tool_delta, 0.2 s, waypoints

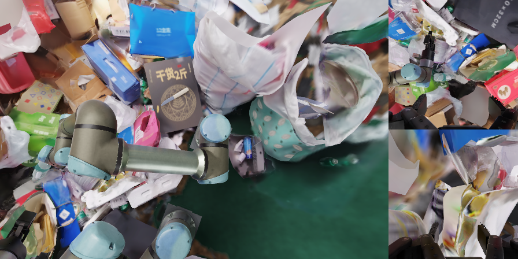R -481 1170 -3, 59 73 -35, 74 -66 -14, 57. L -446 592 -146, -44 89 13, -34 -3 -94, 87. Camera 1308, 0 98 22, 100 0 0

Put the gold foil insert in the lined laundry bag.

R500501510498500500499
